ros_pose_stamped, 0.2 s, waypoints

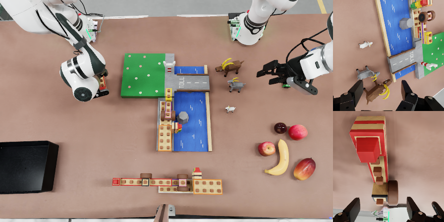R 277 -377 65, -69 -18 -70, 28 -96 -3, 79. L 468 417 332, -19 -44 -88, -21 -85 47, 68. Camera 855 34 1047, -33 -1 -94, 0 100 -2
right_pose: {position: {x: 0.2771, y: -0.3774, z: 0.0653}, orientation: {x: 0.913, y: 0.136, z: -0.383, w: 0.040}}
right_gripper: {position: 0.0793}
left_pose: {position: {x: 0.4676, y: 0.4172, z: 0.3323}, orientation: {x: 0.961, y: -0.127, z: -0.066, w: 0.238}}
left_gripper: {position: 0.0678}

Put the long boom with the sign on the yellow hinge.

right_pose: {position: {x: 0.2744, y: -0.3781, z: 0.0623}, orientation: {x: 0.915, y: 0.127, z: -0.380, w: 0.052}}
right_gripper: {position: 0.0795}
left_pose: {position: {x: 0.4676, y: 0.4170, z: 0.3324}, orientation: {x: 0.961, y: -0.127, z: -0.066, w: 0.238}}
left_gripper: {position: 0.0673}
